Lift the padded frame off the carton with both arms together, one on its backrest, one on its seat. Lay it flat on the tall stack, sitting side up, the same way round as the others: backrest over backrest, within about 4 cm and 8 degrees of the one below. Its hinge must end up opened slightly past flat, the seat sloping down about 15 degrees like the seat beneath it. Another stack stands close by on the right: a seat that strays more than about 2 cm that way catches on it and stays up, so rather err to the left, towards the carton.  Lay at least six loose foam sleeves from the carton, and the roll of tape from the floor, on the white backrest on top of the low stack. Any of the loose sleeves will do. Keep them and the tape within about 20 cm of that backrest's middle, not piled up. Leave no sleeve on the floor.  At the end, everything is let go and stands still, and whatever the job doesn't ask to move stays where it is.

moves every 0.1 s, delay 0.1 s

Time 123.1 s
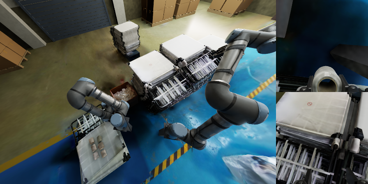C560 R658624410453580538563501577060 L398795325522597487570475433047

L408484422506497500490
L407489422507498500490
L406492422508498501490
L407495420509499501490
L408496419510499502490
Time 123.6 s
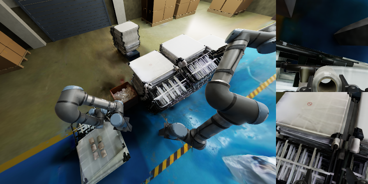C560 R658624410453580538563501577060 L371790302522597493572479434047

L413496415510500503490
L417495412510500504490
L428496414508500504490
L438498417507500504490
L453504430506500504490
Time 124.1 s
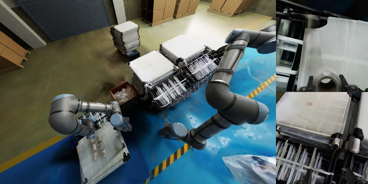C560 R658624410453580538563501577060 L345789277519598503573488432047

L464509442505500503490
L477523460503500502490
L487535475
L493537487
L497536493
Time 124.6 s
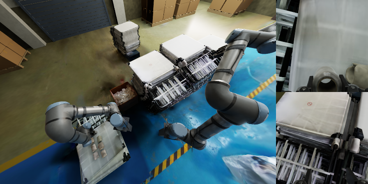C560 R658624410453580538563501577060 L336793261516598507573493432047

L499526497
L499517499
L500510499
L500505499
L500503499
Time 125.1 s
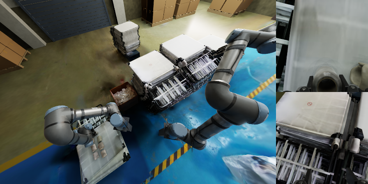C560 R658624410453580538563501577060 L335800260516598507573493432047

hold
hold
hold
L499501500500500500522
L499500500500500500522
L499499500500500500522
